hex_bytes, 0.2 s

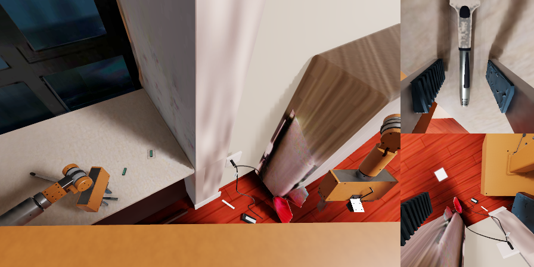R 428 631 172, 0 97 -24, -100 -1 -2, 88. L -433 867 276, 0 100 0, 4 0 100, 46. Base. Camera 885, -1 81 59, 100 1 0

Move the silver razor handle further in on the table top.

8008008008008008000008057F8814808801806FB5800800800
